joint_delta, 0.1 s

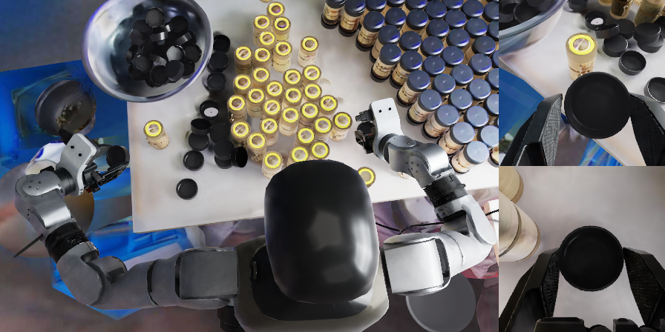R joints -21 -48 17 -6 65 51 -18, 310 -191 18, 60 14 -79, 20 -98 -2, 46. L joints -4 66 21 32 -26 3 -84, 248 328 122, 56 -60 -57, -72 -69 2, 46. Camera -40 78 949, 29 -1 -96, -5 -100 -1

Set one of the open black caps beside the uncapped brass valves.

R503496503510489493507487 L500500500500500500500487
